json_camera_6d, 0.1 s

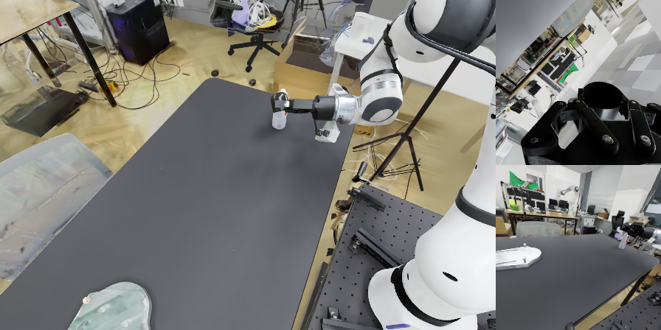R 86 -177 781, -100 -4 -3, 2 11 -99, 52. Camera 722, 0 -61 -79
{"arm": {"position": [0.086, -0.177, 0.781], "rotation": [-0.046, 0.993, 0.112, 0.024, 0.113, -0.993], "gripper": 0.052}}

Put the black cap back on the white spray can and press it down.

{"arm": {"position": [0.133, -0.228, 0.826], "rotation": [-0.190, 0.827, 0.529, -0.011, 0.537, -0.843], "gripper": 0.012}}
